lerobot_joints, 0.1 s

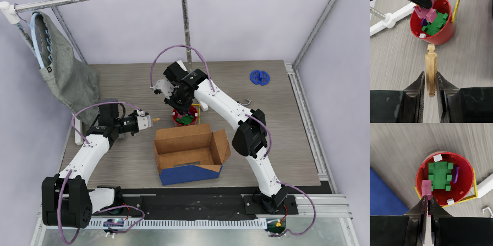R joints 44 130 131 -69 -6 -22, 355 44 145, 20 34 -92, 92 -40 5, 5. L joints -4 67 40 -14 50 64, 301 169 156, 42 -80 -42, -86 -22 -46, 14. Camera -175 17 950, 51 1 -86, -1 -100 -2
{"right_j1.pos": 44.1, "right_j2.pos": 130.0, "right_j3.pos": 131.2, "right_j4.pos": -68.8, "right_j5.pos": -6.4, "right_j6.pos": -22.3, "right_grip.pos": 6, "left_j1.pos": -4.3, "left_j2.pos": 67.2, "left_j3.pos": 40.4, "left_j4.pos": -13.9, "left_j5.pos": 49.7, "left_j6.pos": 63.7, "left_grip.pos": 16}

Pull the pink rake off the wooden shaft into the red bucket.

{"right_j1.pos": 44.0, "right_j2.pos": 130.7, "right_j3.pos": 130.8, "right_j4.pos": -69.0, "right_j5.pos": -6.3, "right_j6.pos": -22.3, "right_grip.pos": 0, "left_j1.pos": -4.5, "left_j2.pos": 66.9, "left_j3.pos": 40.5, "left_j4.pos": -13.6, "left_j5.pos": 51.0, "left_j6.pos": 63.6, "left_grip.pos": 0}
